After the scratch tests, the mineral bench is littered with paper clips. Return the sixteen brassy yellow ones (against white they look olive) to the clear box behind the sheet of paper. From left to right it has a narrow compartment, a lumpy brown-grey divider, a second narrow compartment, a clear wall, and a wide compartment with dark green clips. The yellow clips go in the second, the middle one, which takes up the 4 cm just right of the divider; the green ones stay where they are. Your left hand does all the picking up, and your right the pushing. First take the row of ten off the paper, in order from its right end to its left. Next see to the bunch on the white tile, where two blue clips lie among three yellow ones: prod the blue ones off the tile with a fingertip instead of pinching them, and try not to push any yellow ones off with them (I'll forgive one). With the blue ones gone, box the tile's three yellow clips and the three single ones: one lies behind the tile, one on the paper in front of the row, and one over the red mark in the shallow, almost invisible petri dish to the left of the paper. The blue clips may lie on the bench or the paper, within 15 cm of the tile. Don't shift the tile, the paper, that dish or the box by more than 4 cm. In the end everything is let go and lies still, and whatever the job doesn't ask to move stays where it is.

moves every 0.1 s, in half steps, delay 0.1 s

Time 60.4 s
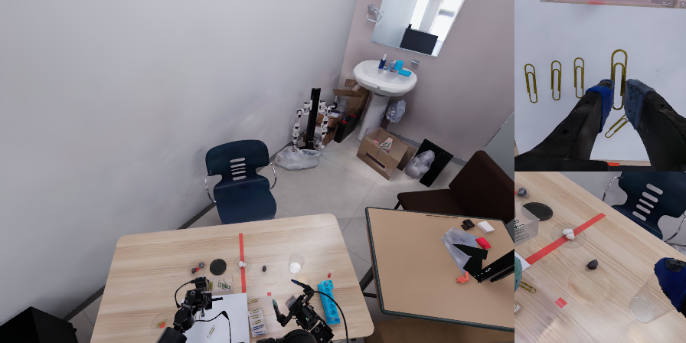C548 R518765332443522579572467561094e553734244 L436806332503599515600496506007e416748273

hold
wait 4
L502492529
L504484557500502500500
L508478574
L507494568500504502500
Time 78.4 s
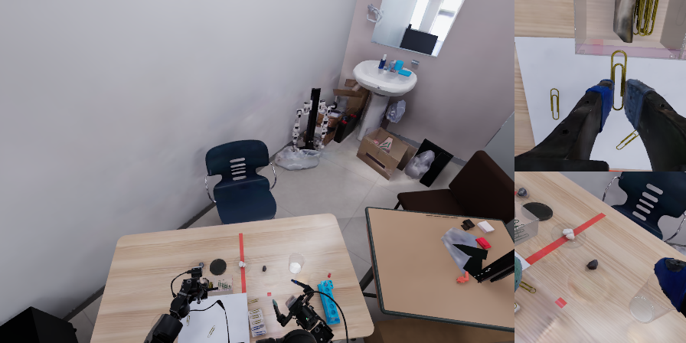C548 R518765332443522579572467561094e553734244 L431803342501599515600498506008e414743283

L521508551
L517512539498504500500
L511510534
L507506521
L505512509
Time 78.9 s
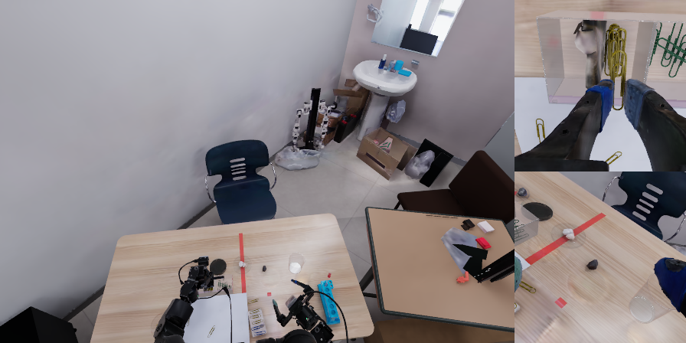C548 R518765332443522579572467561094e553734244 L435804353502599514600498505008e421742293

L504518503
L504520501
L504518499
L504518499
L504518501
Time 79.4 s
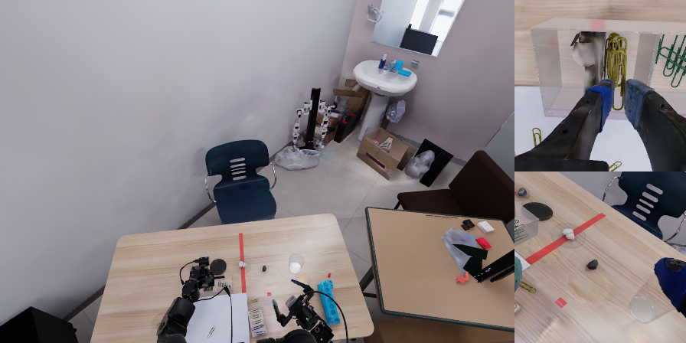C548 R518765332443522579572467561094e553734244 L435808354501599515600498505008e423743295

L504514499
L504508499500502502505
L506506501500502500505
L506506499
L504504499
